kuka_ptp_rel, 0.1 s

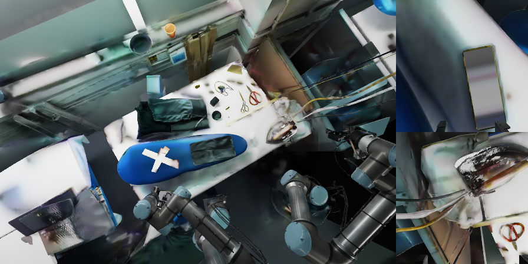R joints 44 -127 111 -96 -70 -42, 375 -367 426, 49 -2 -87, 0 100 -2, 88. L joints 129 -103 120 -107 -90 -26, 211 645 205, 0 0 -100, -90 43 0, 49. Camera 391 354 1364, 12 -3 -99, -22 -98 0

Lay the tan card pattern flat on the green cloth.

L: PTP_REL {A1 -0.67, A2 0.57, A3 -0.98, A4 0.36, A5 0.01, A6 -4.46}
L: GRIP(49.4)
